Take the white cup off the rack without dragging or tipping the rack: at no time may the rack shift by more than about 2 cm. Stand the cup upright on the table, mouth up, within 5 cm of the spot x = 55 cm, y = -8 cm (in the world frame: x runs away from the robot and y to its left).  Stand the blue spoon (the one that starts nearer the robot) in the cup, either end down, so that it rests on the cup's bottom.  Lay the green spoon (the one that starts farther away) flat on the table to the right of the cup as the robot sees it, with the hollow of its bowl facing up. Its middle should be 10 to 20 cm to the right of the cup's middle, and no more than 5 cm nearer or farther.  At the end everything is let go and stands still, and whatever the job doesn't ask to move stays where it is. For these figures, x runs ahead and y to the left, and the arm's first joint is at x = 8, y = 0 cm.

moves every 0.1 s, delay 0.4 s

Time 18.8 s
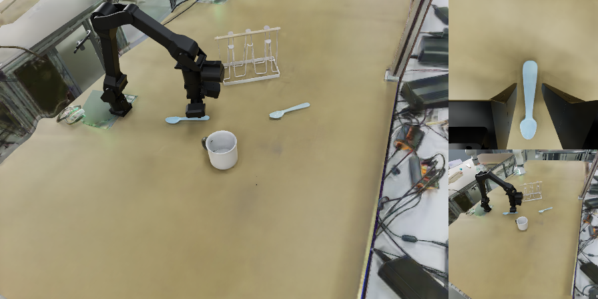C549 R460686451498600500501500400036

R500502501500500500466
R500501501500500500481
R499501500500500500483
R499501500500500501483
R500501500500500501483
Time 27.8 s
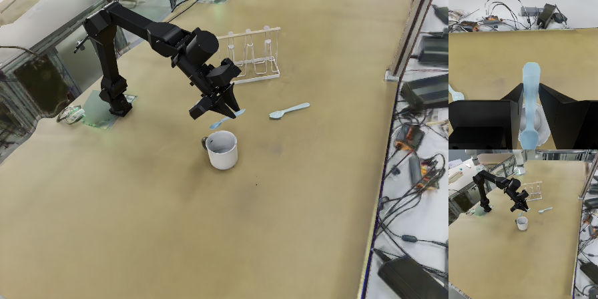C549 R496640396561568460446499416017

hold
hold
hold
hold
hold
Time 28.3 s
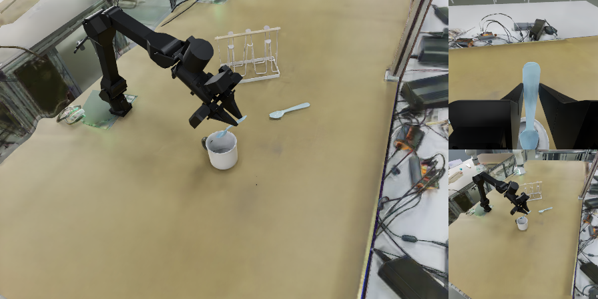C549 R497640391565561455443501418017

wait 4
R497508502499500498490
R494516503497500496490
R491528507496500494490
R489534508494500492490
R490532507495500493490
R492526505497500495490
R495519503
R497517502
R498515501
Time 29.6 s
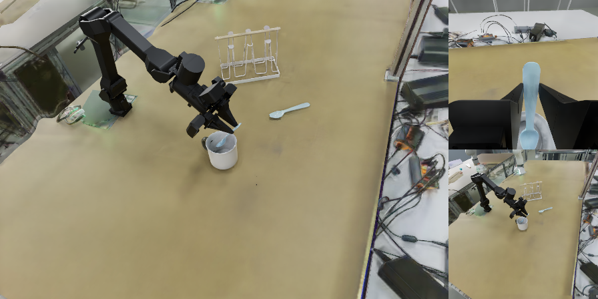C549 R493651394570552451443501418017

R499515501
R499510501499500500519
R500503501499500500519
R500500500500500500518
hold
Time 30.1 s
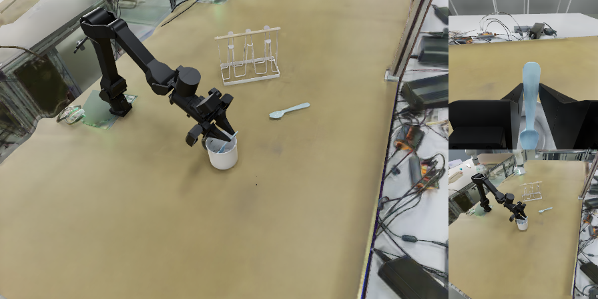C549 R491660395572548450443501418017

hold
hold
R495494504
R490487507
R495479516500496502500
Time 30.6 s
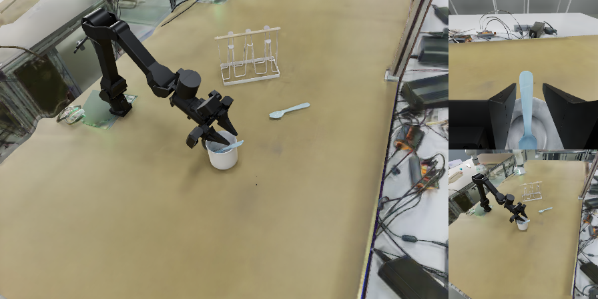C549 R491661395572548450442500418036

R502477526500492503500
R524482537501484505500
R540491541501479507500
R548495545501477508500
R547497545501478508500
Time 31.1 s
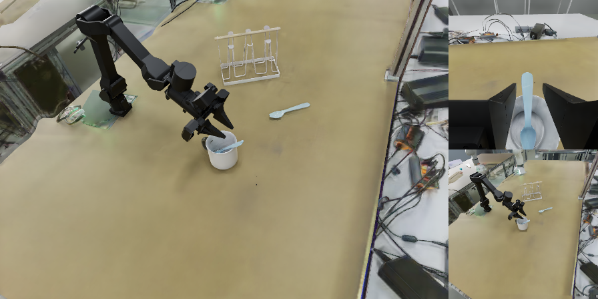C549 R488657398572548450443500418036

R547502544501479507500
R547508544501479507500
R546517542501480506504
R544524541501481506500
R541533538501483505508
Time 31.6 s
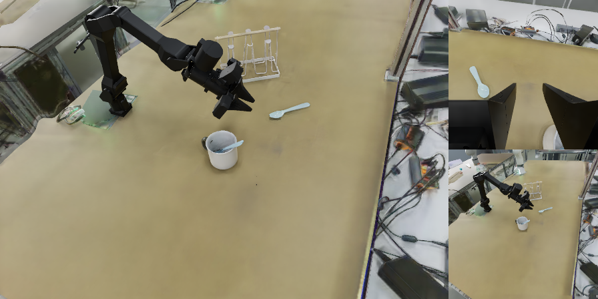C549 R509651420579559480477497403036

R538538536501484505505
R534540533501485504507
R532538531501486503500
R524528522500490502505
R516519514500494502500
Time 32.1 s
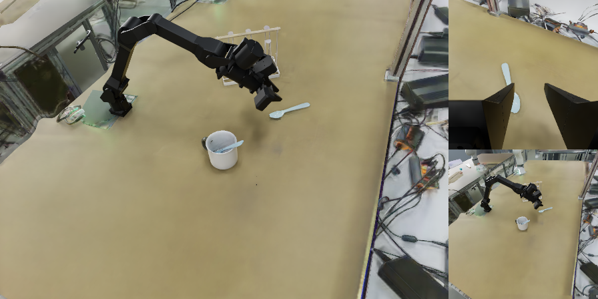C549 R531663441574567507510499401043

R508508506
R502502501
R500500500
hold
hold
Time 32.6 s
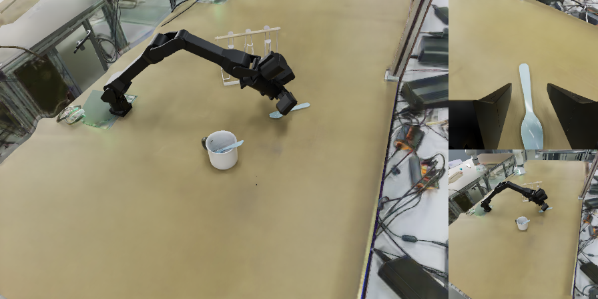C549 R543678452568570521528501404049

hold
R504509501499499502494
R506519502499498504494
R506523502499498504489
R504523502499498504500
R502517500499499502495
R500513500
R499508500500500500464
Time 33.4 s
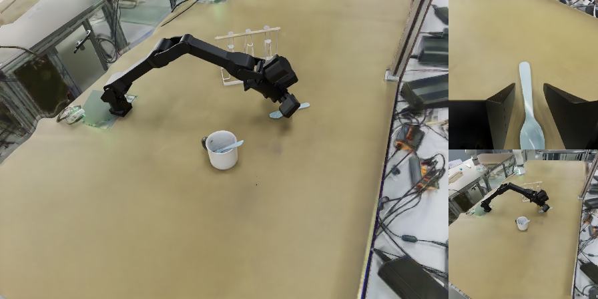C549 R545683453566572521530501405040

R499504500500500500464
R500501500500500500480
R500502500500500501487
R500501500500500501487
R500501500500500500487
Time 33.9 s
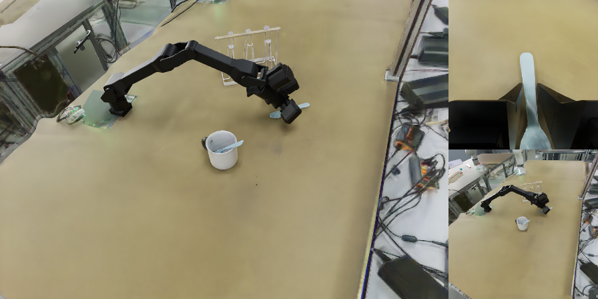C549 R546689453564574521531501405017

hold
hold
hold
hold
R498490498
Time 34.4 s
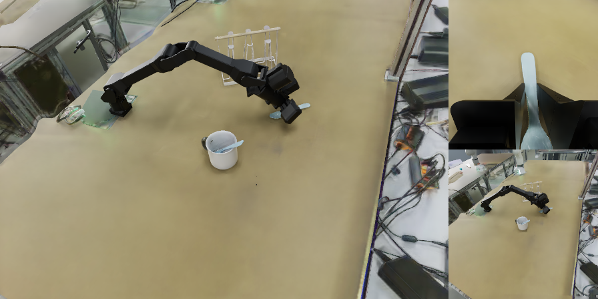C549 R546689453564574521531501405014

R496478496
R488465485500503500490
R480457475500505500490
R468459462500507500490
R462462455500508500490
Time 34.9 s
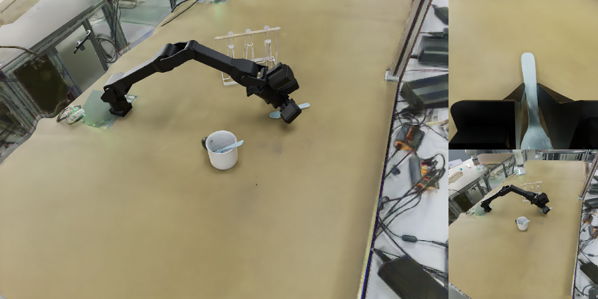C549 R545688453563574522531501405014

R459464452500509500490
R460463452500510500490
R459467451500511500490
R457471450500511500490
R455480448500511500490
